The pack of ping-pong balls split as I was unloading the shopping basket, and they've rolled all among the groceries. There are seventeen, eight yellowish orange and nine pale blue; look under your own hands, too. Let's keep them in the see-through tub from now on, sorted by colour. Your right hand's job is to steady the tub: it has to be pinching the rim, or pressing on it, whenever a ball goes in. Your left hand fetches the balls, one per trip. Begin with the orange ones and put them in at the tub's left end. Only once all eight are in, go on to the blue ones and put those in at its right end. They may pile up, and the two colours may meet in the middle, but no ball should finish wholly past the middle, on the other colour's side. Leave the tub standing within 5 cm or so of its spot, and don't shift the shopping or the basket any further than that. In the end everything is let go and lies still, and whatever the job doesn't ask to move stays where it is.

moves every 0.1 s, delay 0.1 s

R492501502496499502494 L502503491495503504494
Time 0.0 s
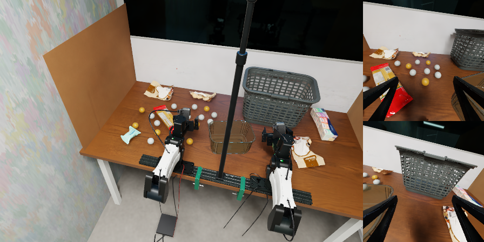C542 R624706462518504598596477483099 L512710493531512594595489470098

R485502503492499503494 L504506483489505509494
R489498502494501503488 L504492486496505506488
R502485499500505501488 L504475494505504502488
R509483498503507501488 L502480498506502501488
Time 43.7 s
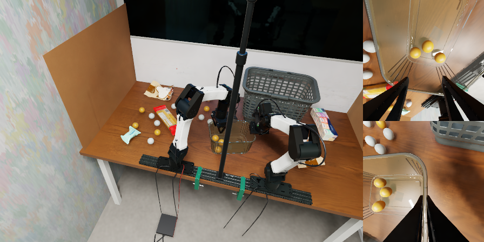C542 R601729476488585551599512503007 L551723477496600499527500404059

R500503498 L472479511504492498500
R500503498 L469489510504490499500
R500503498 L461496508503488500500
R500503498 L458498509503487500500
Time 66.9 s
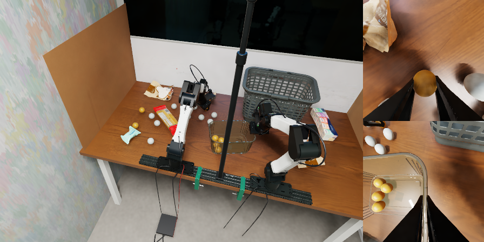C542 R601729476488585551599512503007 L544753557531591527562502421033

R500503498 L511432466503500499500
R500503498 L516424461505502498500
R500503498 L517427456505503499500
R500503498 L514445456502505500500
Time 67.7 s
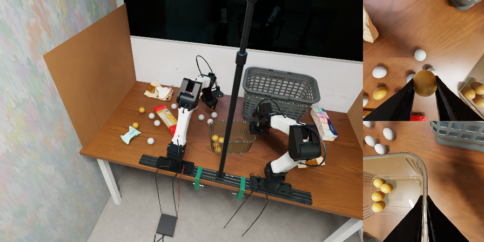C542 R601729476488585551599512503007 L550729530528594517555499416033

R500503498 L507473476502507500500
R500503498 L509473475502508500500
R500503498 L507474468500510501500
R500503498 L509474461499511502500
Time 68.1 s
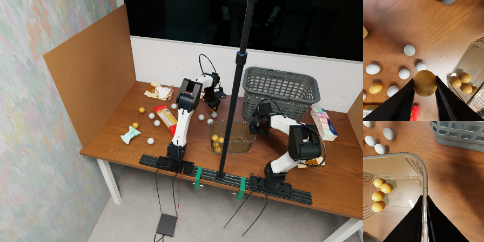C542 R601729476488585551599512503007 L551725520526596511550496413033

R501503498 L511473460500512501500
R501503498 L510474460500512501500
R500503498 L509477459499512501500
R500503498 L509482459499512501500
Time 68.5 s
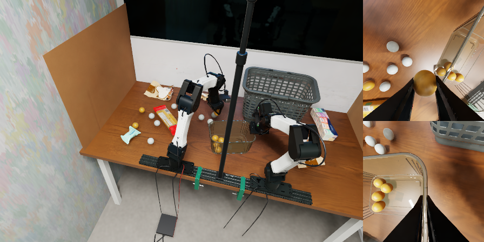C542 R601729476488585551599512503007 L554720506522597502539493408033

R500503498 L509486459499511501500
R500503498 L509493459499511501500
R500503497 L509497460498511501500
R501503498 L508505462497511501500
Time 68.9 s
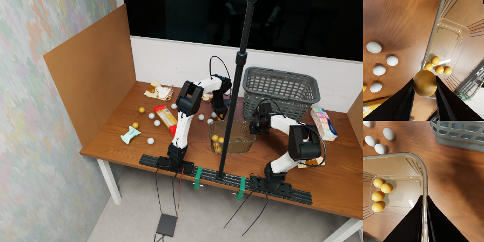C542 R601729476488585551599512503007 L558719493518598495529490405033

R501503498 L507510464497510501500
R500503498 L507515468497510501500
R500503497 L509518472497510500500
R500503498 L509521475497510500500
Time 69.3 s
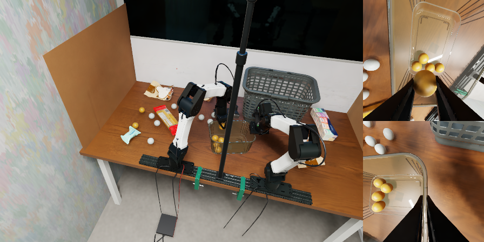C542 R601729476488585551599512503007 L559726481512599488519486403033

R500503498 L508526475496510500500
R500503498 L507530476495510501500
R501503498 L506533477494509501500
R501503498 L505523483496506500500
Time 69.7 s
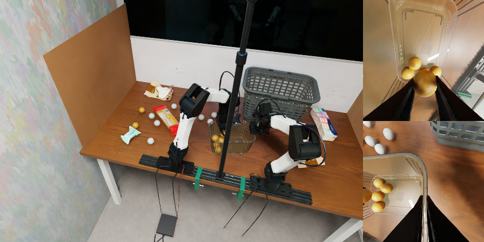C542 R601729476488585551599512503007 L561735474508598484511483402033

R500503498 L504519486497505500500
R500503498 L505517488497504499500
R500503497 L504516489497503499500
R500503498 L503516489497502499500
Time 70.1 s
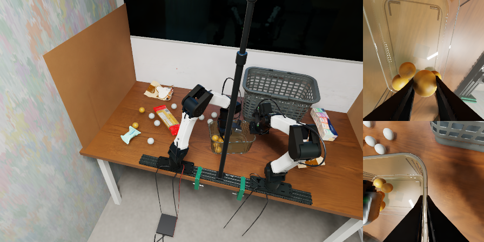C542 R601729476488585551599512503007 L562742471506598482507482402033

R500503498 L504513490498502499500
R501503498 L504512490
R501503498 L503509492
R500503497 L503508493
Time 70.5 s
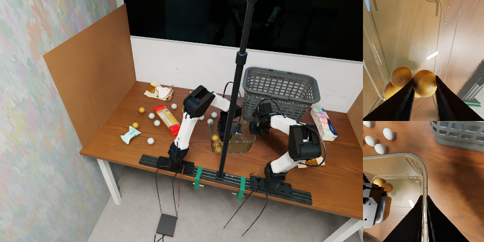C542 R601729476488585551599512503007 L562746469506598482505481402033

R500503498 L503508494
R500503498 L503509493
R500503498 L502509493
R500503498 L502506494
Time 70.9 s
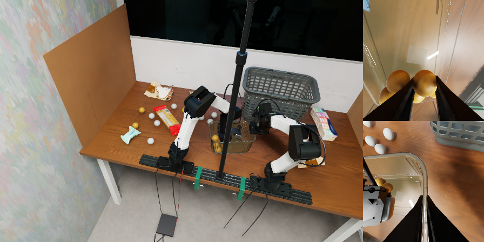C542 R601729476488585551599512503007 L563749468506598482504481402033

R501503498 L502503495
R501503498 L503501496
R500503497 L503501496
R500503498 L502501497498500499514
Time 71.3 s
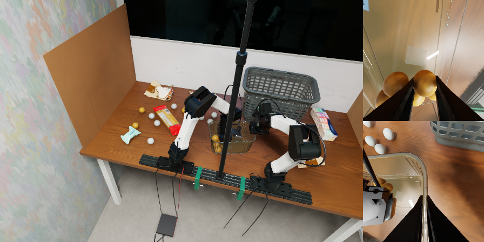C542 R601729476488585551599512503007 L563750467506598481504481402033

R500503498 L501502498499500499514
R500503498 L501501499499500499509
R500503498
R500503498
